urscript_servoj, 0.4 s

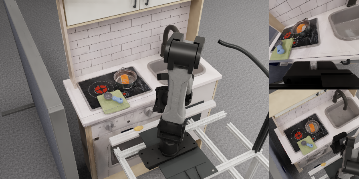R joints -44 92 13 22 -42 -23, 225 -77 -30, 76 20 -62, 0 -95 -30, 0. Camera -495 382 847, 66 -34 -67, -45 -90 1
servoj([-0.7713, 1.6018, 0.2227, 0.3843, -0.7336, -0.4038])
rq_move(255)

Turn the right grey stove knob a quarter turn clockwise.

servoj([-0.8234, 1.2490, 0.2817, -0.0651, -0.7148, -0.4896])
rq_move(117)
